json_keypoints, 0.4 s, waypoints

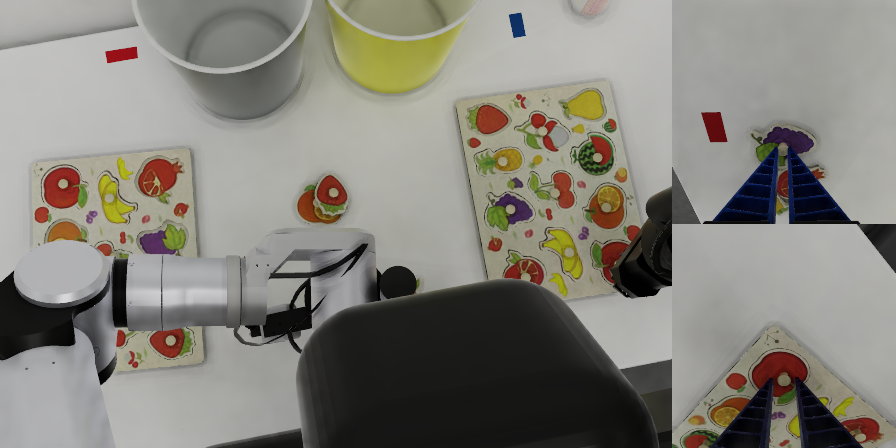R 208 -374 22, 0 -1 -100, -66 75 0, 24. L 211 -15 19, 1 -1 -100, 100 -2 1, 11. Camera 104 31 1112, 21 -4 -98, -20 -98 0
{"right": {"points": [208.2, -373.0, 142.3, 222.4, -390.2, 22.4, 193.7, -357.4, 22.3]}, "left": {"points": [209.8, -13.5, 138.9, 226.4, -15.2, 19.0, 195.2, -14.7, 18.8]}}

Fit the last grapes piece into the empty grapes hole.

{"right": {"points": [208.1, -372.8, 147.6, 222.9, -390.6, 27.6, 193.0, -356.4, 27.5]}, "left": {"points": [209.6, -13.6, 139.0, 220.6, -15.3, 19.1, 200.6, -14.9, 19.0]}}
